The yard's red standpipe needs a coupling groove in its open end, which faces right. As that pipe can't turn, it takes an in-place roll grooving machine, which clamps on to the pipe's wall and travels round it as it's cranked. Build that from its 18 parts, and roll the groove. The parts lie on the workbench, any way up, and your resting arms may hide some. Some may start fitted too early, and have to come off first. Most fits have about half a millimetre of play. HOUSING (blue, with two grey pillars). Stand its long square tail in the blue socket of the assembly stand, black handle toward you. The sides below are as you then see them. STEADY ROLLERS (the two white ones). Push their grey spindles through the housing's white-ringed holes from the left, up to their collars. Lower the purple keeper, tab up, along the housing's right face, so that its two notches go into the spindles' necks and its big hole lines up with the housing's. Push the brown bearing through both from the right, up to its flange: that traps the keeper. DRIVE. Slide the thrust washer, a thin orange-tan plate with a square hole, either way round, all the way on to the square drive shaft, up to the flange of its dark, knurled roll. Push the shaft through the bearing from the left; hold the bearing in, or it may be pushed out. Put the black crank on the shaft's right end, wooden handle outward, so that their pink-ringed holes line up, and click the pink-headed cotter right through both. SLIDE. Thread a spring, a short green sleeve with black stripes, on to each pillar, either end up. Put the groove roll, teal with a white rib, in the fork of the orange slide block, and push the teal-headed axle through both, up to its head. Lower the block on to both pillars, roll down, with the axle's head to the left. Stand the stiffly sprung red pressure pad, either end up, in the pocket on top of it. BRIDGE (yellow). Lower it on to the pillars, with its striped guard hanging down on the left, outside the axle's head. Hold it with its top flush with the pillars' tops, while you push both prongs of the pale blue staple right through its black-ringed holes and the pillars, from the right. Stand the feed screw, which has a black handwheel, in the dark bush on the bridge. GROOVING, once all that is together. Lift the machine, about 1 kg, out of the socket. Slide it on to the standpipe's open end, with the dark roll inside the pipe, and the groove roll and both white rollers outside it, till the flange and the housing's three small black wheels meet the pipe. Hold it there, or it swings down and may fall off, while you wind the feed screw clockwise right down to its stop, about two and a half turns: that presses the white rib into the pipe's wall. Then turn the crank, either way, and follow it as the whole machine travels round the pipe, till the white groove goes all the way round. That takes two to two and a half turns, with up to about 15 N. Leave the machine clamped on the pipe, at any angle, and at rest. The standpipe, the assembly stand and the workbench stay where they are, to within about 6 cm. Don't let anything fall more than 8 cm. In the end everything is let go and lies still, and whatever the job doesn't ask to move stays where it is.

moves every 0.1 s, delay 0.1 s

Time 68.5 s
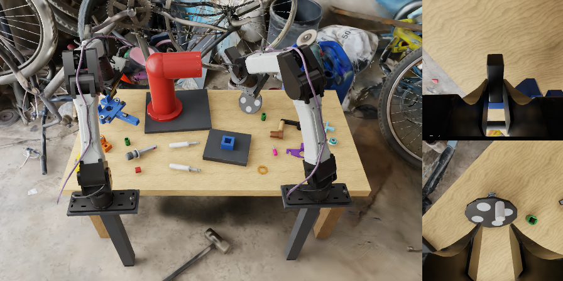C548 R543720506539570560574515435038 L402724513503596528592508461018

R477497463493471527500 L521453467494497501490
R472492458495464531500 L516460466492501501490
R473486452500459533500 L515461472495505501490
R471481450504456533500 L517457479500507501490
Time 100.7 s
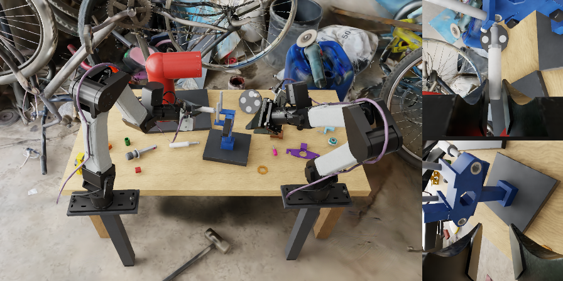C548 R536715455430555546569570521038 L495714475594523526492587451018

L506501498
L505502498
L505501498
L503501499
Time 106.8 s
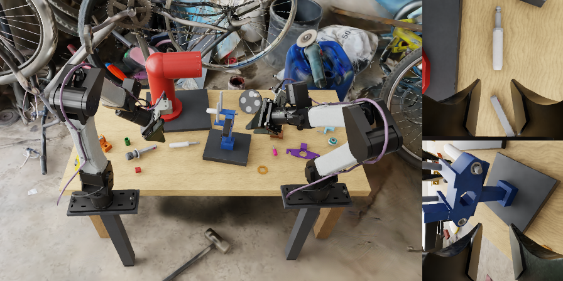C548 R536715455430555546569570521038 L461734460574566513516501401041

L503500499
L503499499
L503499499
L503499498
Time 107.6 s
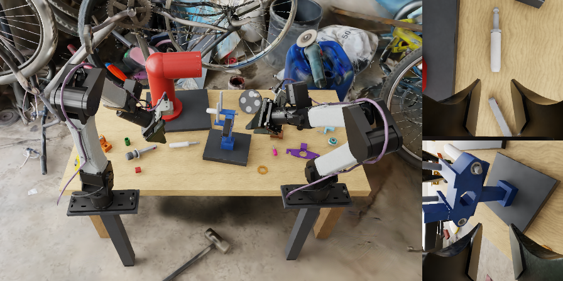C548 R536715455430555546569570521038 L462734460574566512516501401041

hold
L505500507503501499500
L510501514506501498500
L515510514506500497500
L518517513505500498500
L515520508502499499495
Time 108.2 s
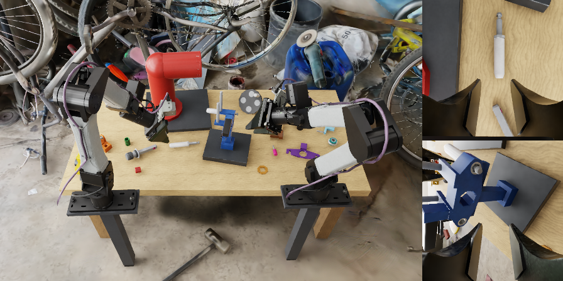C548 R536715455430555546569570521038 L466737462576564513514503401041

L512519506501499500495
L507515506501498500495
L505514506
L503514503500498502500
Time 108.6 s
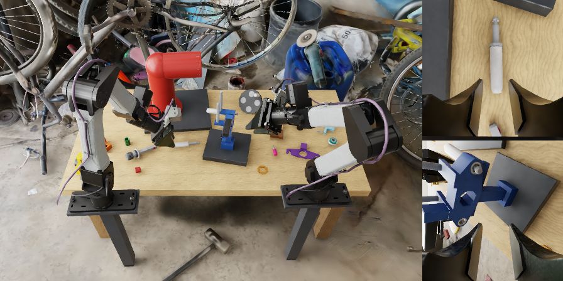C548 R536715455430555546569570521038 L470743461577563511514501401035

L502513500499499503500
L500509501499499503500
L498506503500498503500
L497504505501498502500
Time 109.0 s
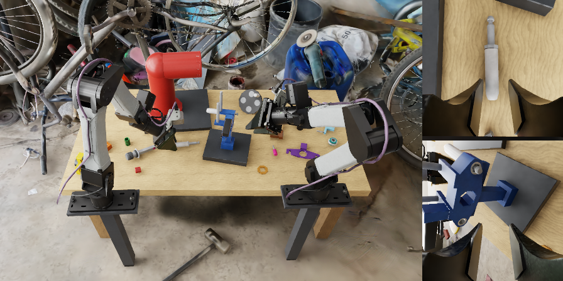C548 R536715455430555546569570521038 L471745460576564509513499401035

L497503505502498502500
L497503505501498502500
L497503504501498503500
L497503503
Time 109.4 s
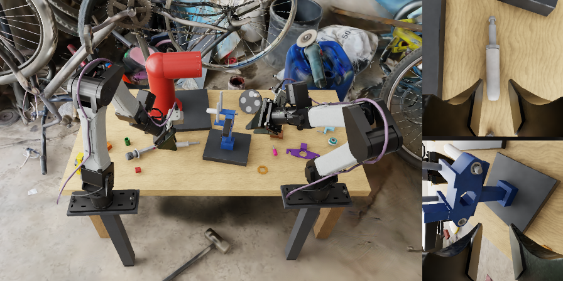C548 R536715455430555546569570521038 L471746461576564510514499401035

L498502503
L499501502
hold
hold
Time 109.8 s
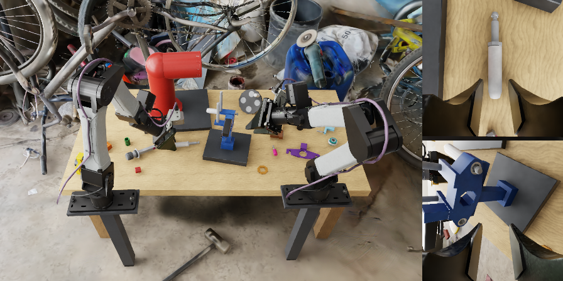C548 R536715455430555546569570521038 L470746461575565511515500401035

L500500501500500500465
L500500501500500500465
L500500501500500500483
L500500501500500500483
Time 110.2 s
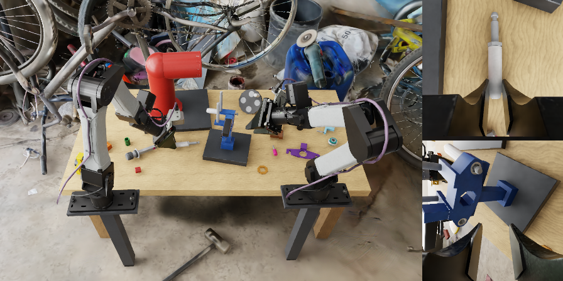C548 R536715455430555546569570521038 L470746461575565511515500401017

L500500501500500500483
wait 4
L498496496498500501490
L497492492496500502490
L497485493497501502490
L497477495
L503467497506505501490
L510458501515509500490
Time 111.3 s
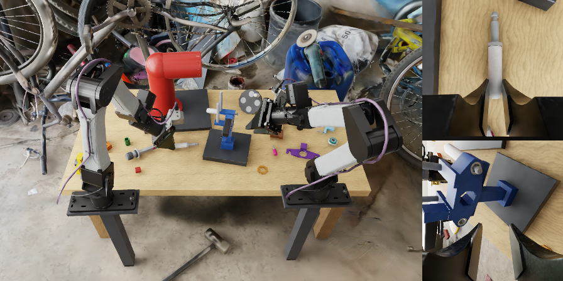C548 R536715455430555546569570521038 L470743459573567509514499401017

L521445497527517498490
L528437491535523498490
L529436483536523497490
L525441478534522497490
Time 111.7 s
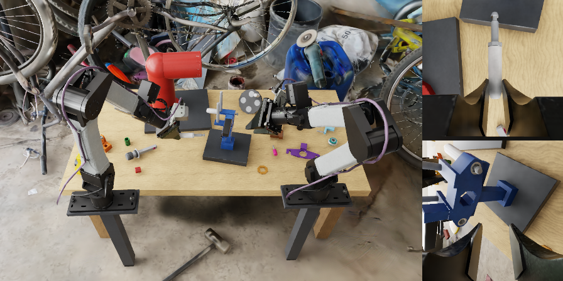C548 R536715455430555546569570521038 L480724458578560515494531405018

L519456481526516497490
L516466485520511498490
L513481488512506499490
L512490489506504499490
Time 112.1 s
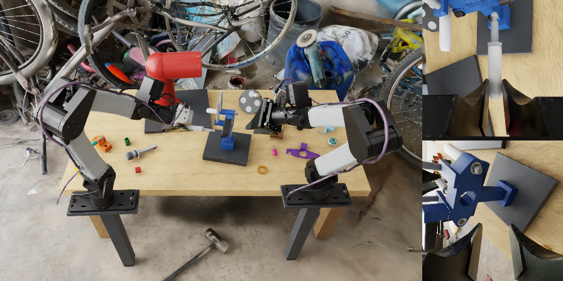C548 R536715455430555546569570521038 L486716454581556515484546413018

L506493494504502499490
L502492498504501498490
L500492500504500498490
L500492499504500498490
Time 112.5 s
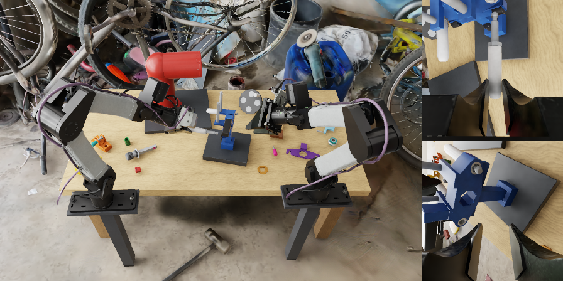C548 R536715455430555546569570521038 L487716452581557514482547414018

L501492499504500498490
L501492499503500498490
L501491500503500497490
L501491501503500497490
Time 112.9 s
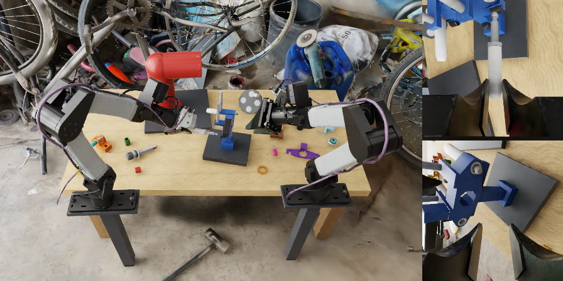C548 R536715455430555546569570521038 L487715452581557515482548414018

L501494501502500498490
L501497501
hold
hold
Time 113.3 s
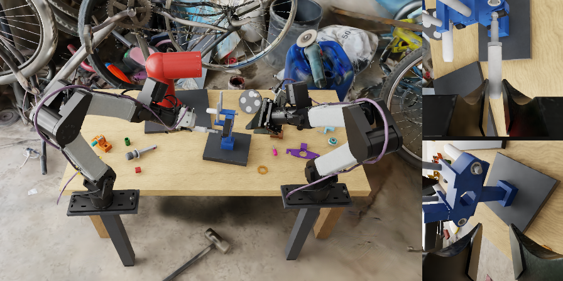C548 R536715455430555546569570521038 L487714452582555516483550415018

hold
L502499500
L504499501500500499490
L506499500
L508499500
L508500500
L508501501
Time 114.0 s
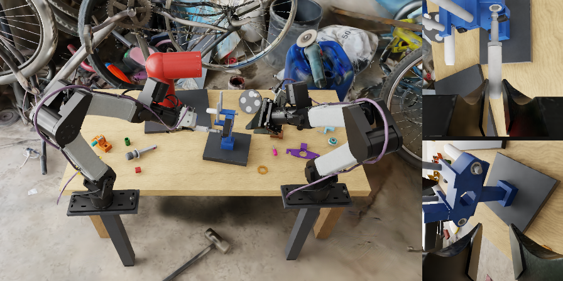C548 R536715455430555546569570521038 L489713451583554515483550415018

L507502502
L508502502
L508503502
L507504502
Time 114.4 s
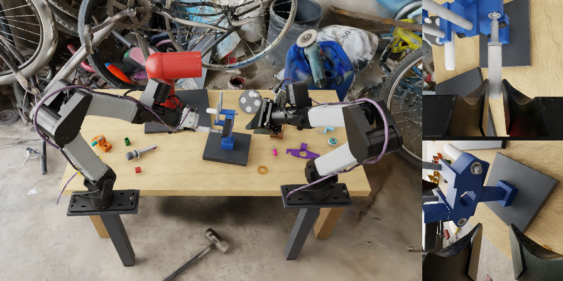C548 R536715455430555546569570521038 L491713450583554515483551415018

L506503503
L506503503
L505502502
L505502502
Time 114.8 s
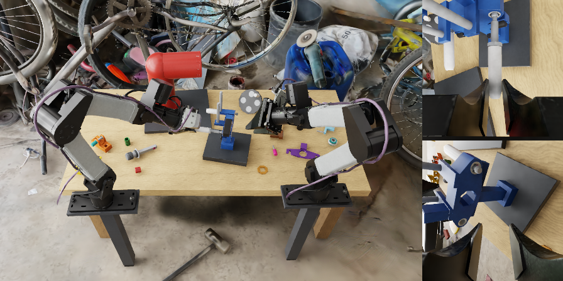C548 R536715455430555546569570521038 L491713451582555517484550415018

L505502502
L505502502
L505501502
L504498502
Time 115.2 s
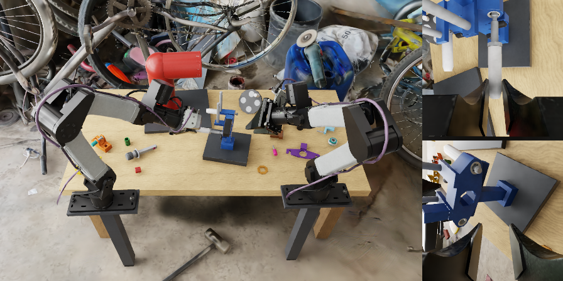C548 R536715455430555546569570521038 L492714451582555516483550415018

L502498501
L501498501
hold
hold
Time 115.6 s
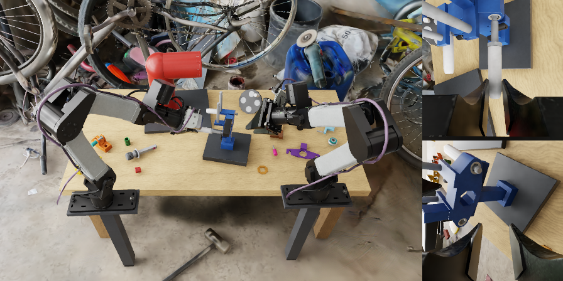C548 R536715455430555546569570521038 L492714451582555516483550415018

L499499500500498501490
L498499500500497502490
L498499499500496502490
L498498499500496502490
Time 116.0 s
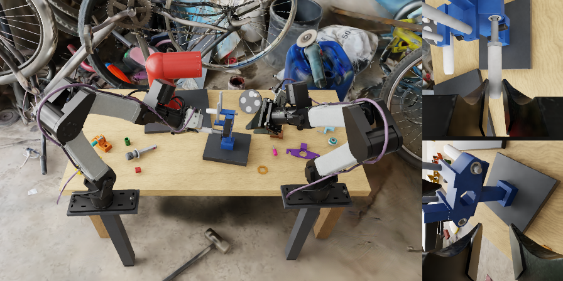C548 R536715455430555546569570521038 L493714451582555517483550415018

L499498500501496501490
L501497501501497500490
L505496501502497500490
L509496501502497500490
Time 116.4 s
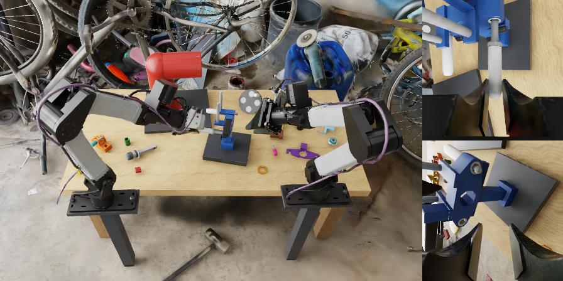C548 R536715455430555546569570521038 L494714450581556518484550415018

L514496500502497500490
L517497500
L517498500
L515499499501500498490
